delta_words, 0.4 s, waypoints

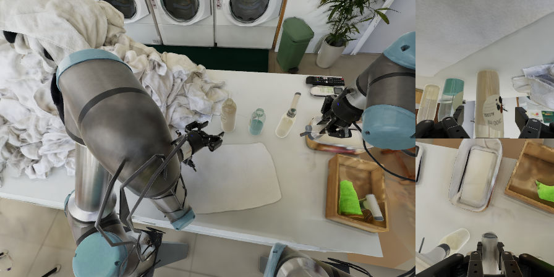R 325 544 324, -3 99 13, 6 13 -99, 23. L -20 663 408, 59 45 67, -75 0 66, 77. Camera 767, -6 87 48, 100 7 0

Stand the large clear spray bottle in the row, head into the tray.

R right 131 down 42 near 74 tipaway 1 ccw 2 close 23 L left 2 up 4 near 3 tipaway 0
